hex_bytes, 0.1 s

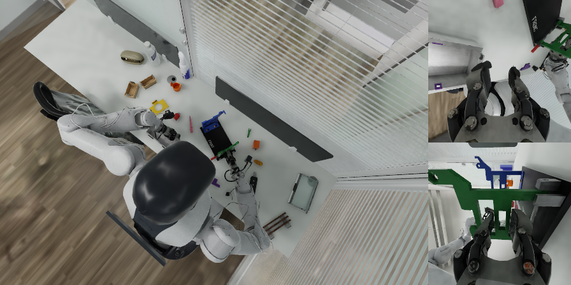R 91 1228 214, -36 -1 93, 0 100 1, 28. L -228 1193 304, 54 83 -18, 82 -56 -12, 28. Camera 1312, 1 98 22, 100 -1 0

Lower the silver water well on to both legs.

800800800800800800C7E7F97947C98207BB966BFF
